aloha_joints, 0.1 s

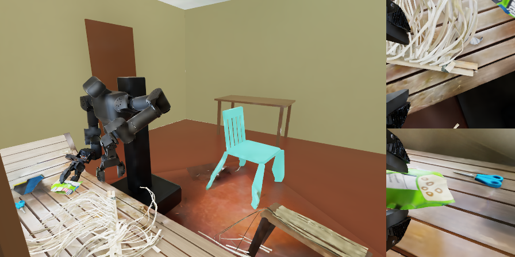R joints 2 -23 63 -112 -89 -47 -38, 367 -8 74, 79 20 -59, -54 -25 -80, 54. L joints -30 105 -51 -122 12 -4 -62, 267 380 203, -9 -24 -97, -94 35 0, 69. Camera 802 1329 790, -77 -57 -28, -59 81 0
[-0.520, 1.829, -0.896, -2.134, 0.212, -0.071, -1.083, 0.83, 0.032, -0.395, 1.091, -1.947, -1.558, -0.815, -0.655, 0.66]

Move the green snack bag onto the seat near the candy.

[-0.520, 1.829, -0.896, -2.134, 0.212, -0.071, -1.083, 0.85, 0.030, -0.400, 1.113, -1.959, -1.625, -0.751, -0.622, 0.61]
